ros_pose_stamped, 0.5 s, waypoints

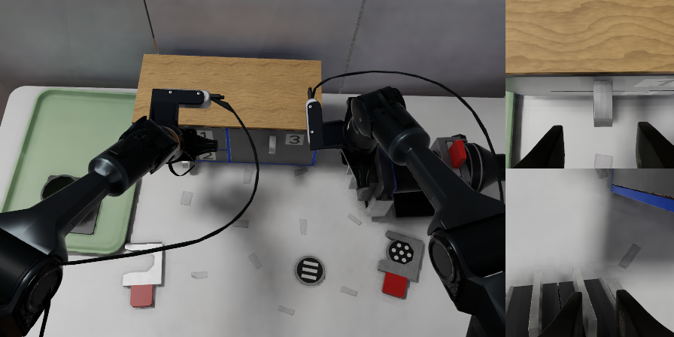R 433 -173 119, 18 1 -98, 98 8 18, 18. L 433 148 145, 49 0 -87, -1 -100 0, 40. Camera -17 -7 956, 44 1 -90, 3 -100 0
right_pose: {position: {x: 0.4331, y: -0.1731, z: 0.1191}, orientation: {x: 0.677, y: 0.730, z: 0.065, w: 0.066}}
right_gripper: {position: 0.0185}
left_pose: {position: {x: 0.4329, y: 0.1478, z: 0.1446}, orientation: {x: 0.967, y: -0.006, z: 0.256, w: 0.001}}
left_gripper: {position: 0.0401}

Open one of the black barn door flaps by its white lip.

right_pose: {position: {x: 0.4298, y: -0.1744, z: 0.1154}, orientation: {x: 0.680, y: 0.728, z: 0.058, w: 0.062}}
right_gripper: {position: 0.0000}
left_pose: {position: {x: 0.4330, y: 0.1478, z: 0.1449}, orientation: {x: 0.967, y: -0.006, z: 0.256, w: 0.001}}
left_gripper: {position: 0.0397}
